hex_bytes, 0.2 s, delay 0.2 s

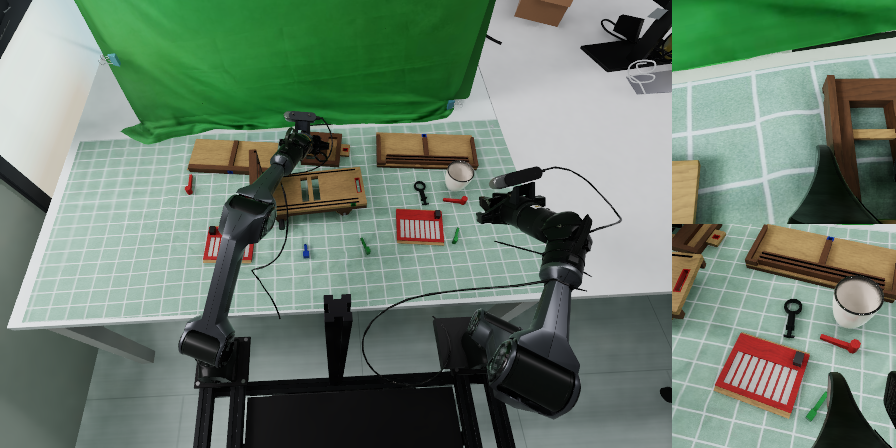R 344 715 451, -21 67 71, 96 -1 29, 25. L -82 922 786, 6 75 66, 100 0 -9, 38. Camera 951, 1 88 48, 100 -1 0

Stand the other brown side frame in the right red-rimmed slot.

800800800800800800BF080480881C8008008009B3
